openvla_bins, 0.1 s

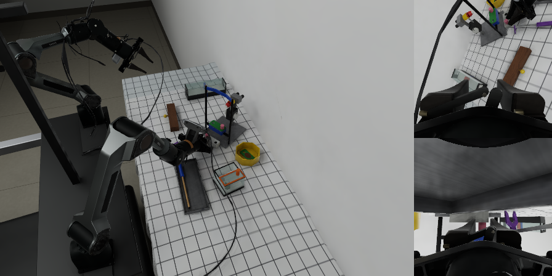R -10 1 1122, 48 -25 84, -85 -38 37, 24. L -233 -278 1088, 74 46 48, -56 83 6, 40. Camera 836, 0 -69 -72

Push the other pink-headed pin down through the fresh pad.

128 128 129 128 128 128 65 128 128 128 128 128 128 105
